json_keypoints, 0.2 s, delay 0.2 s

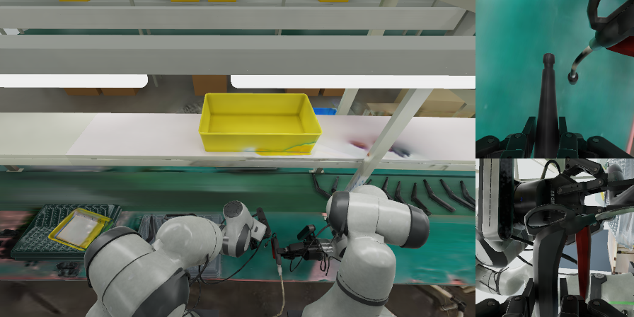R 245 -115 209, -11 98 18, -1 18 -98, 27. L 332 -20 122, 8 -28 -96, -96 -27 0, 26. Camera -68 53 1106, 68 0 -73, 1 -100 0
{"right": {"points": [258.6, -232.8, 187.3, 245.3, -119.6, 231.6, 244.7, -111.3, 185.5]}, "left": {"points": [322.5, 13.3, 237.3, 309.3, -25.8, 122.3, 353.7, -13.6, 122.3]}}

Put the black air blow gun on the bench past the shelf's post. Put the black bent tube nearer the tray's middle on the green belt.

{"right": {"points": [258.4, -232.8, 187.3, 245.1, -117.3, 218.6, 244.8, -113.7, 198.5]}, "left": {"points": [323.1, 1.6, 235.9, 321.1, -35.0, 121.2, 340.8, -30.2, 121.1]}}
